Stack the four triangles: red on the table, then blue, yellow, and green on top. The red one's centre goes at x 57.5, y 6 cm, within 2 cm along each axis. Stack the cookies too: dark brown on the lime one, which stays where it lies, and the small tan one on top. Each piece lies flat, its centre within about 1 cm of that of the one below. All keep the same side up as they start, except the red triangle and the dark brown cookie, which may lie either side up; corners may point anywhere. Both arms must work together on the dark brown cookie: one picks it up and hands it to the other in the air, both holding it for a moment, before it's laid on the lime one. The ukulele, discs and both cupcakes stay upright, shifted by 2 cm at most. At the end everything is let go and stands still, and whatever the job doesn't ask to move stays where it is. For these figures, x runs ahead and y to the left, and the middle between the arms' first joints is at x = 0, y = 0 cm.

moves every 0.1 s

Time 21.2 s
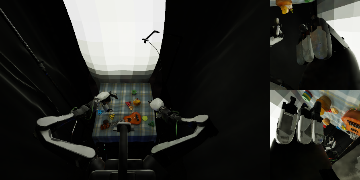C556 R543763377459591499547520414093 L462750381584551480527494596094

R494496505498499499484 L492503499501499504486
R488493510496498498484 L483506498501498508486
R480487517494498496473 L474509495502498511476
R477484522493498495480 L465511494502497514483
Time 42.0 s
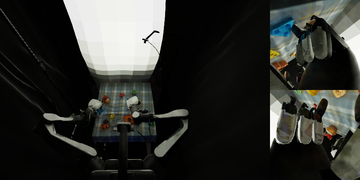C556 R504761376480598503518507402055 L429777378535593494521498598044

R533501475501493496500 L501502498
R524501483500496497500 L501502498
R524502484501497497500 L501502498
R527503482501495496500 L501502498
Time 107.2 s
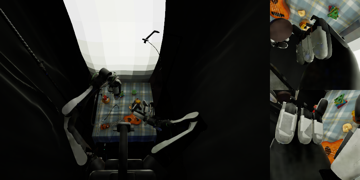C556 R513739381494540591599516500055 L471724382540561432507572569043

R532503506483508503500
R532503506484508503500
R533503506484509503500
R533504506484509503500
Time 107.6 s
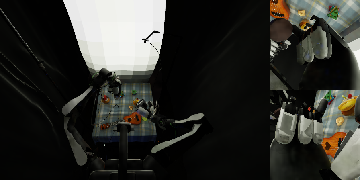C556 R524742383499562579597520485055 L471724382540561432507572569043

R533504506484509503500
R533504506484510503500 L499497503
R533503507484511503500 L497495506
R533503506485511503500 L505505496501500501490
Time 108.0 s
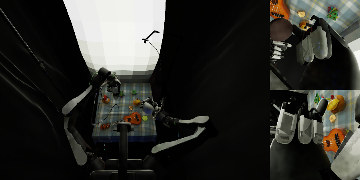C556 R535745384503579561592521468055 L470723383541561432506572569043

R533504506486511503500 L513515486502500501490
R529504505488510502500 L524521479505504503490
R526503506491510501500 L527523481508505505490
R523503505491509502500 L530523482510506505490
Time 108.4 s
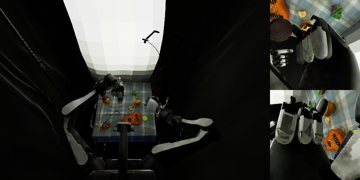C556 R544747385506589545586519452055 L478730378539568437503567574043

R515502503494506501500 L522515486506505503490
R516501504495506501500 L523515487507506504490
R517503502493507502500 L528517490510505505490
R522505503492509502500 L536520487511507506490
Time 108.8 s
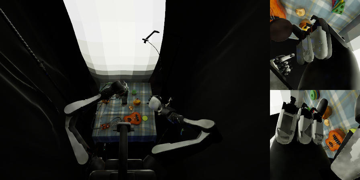C556 R549749386506593535581516443055 L486737375533577445501557582043

R516502503495506501500 L528514486506507504490
R516502503494506501500 L528514487507507504490
R518504503493508502500 L531517490510505505490
R522505504492510502500 L534519489512506506490
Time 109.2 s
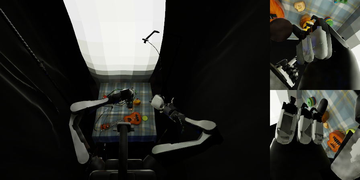C556 R555751386505597525574513434055 L495743374526586455501546589043

R522506503491511503500 L539522482511508506490
R522505503492511502500 L540522483511508507490
R522505503492510502500 L538521484510507507490
R521505502492510502500 L538521484510507506490
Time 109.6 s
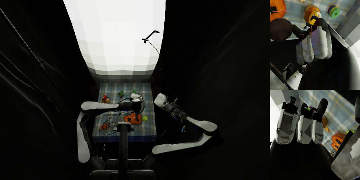C556 R562753386502599512564507423055 L508750370516594468504532595043

R522505503493510501500 L538522485512507506490
R519505503494509502500 L536521485511506506490
R516504502495508501500 L536523484510506506490
R513503502496506501500 L535522485510506505490
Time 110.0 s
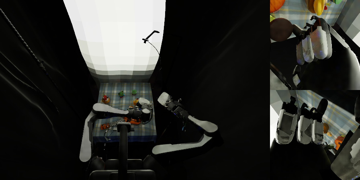C556 R568755387500600503554502416055 L519757367507599484508515599043

R509504501496505501500 L531521486509505505490
R507502502498503500500 L523516487506503503490
R504501501 L517514490505503502490
L512513494505502502490
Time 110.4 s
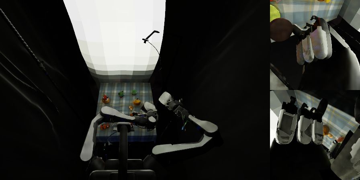C556 R570755387500600501551501414055 L526763364503600493512507599043

L509513495504502502490
L507512495503501502490
L508510495503501502490
L507507496502501501490
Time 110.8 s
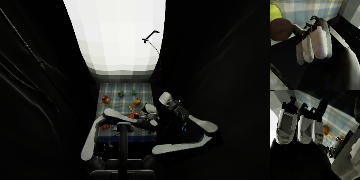C556 R570755387500600501551501414055 L528767364501600499512501599043

L505507497
L503508498
L502508500
L502505499
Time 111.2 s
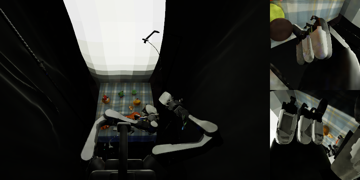C556 R570756387500600501551500414055 L529770363500600499512501599043

L502502499
L502500499
L502500500
L503500500
L502500499
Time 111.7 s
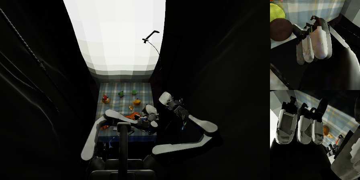C556 R570756387500600500551500414055 L529770363500600499513501599043

hold
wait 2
L496505502
L493509503
L493509503
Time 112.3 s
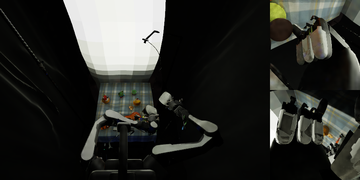C556 R570756387500600500551500414055 L530771363501600499513501599043

L492509503
L494508504
L494508504
L495506503
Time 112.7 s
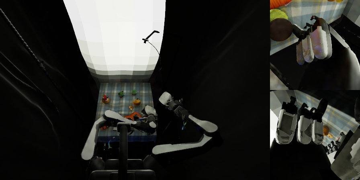C556 R570756387500600500551500414055 L528774364501600499514501599043

L495507502
L497507502
L498507501
L498506501
